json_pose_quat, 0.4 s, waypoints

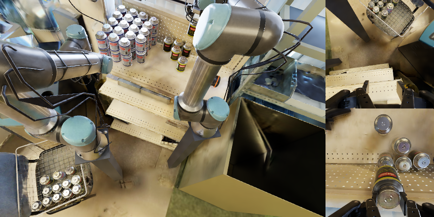R 572 -368 270, 24 -16 -96, 58 82 0, 43. L 378 272 65, 0 0 -100, 65 76 0, 57. Camera -298 107 876, 45 -20 -87, -22 -97 11
{"right": {"position": [0.572, -0.368, 0.270], "rotation": [0.138, 0.299, 0.943, -0.041], "gripper": 0.043}, "left": {"position": [0.378, 0.272, 0.065], "rotation": [0.003, -0.345, -0.939, -0.001], "gripper": 0.057}}

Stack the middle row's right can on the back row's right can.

{"right": {"position": [0.568, -0.366, 0.266], "rotation": [0.139, 0.300, 0.943, -0.041], "gripper": 0.020}}
